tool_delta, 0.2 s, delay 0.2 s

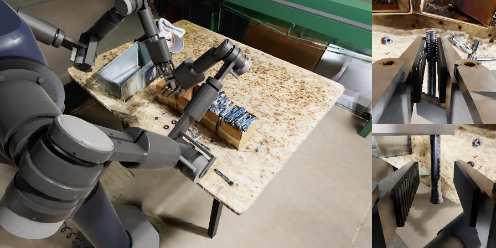R -76 598 757, -55 75 36, 63 66 -41, 32. L -61 602 798, 29 94 -19, 78 -35 -51, 9. Camera 766, 0 72 69, 100 0 0

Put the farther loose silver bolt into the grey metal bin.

R492528457495500512508 L516447471502501501491
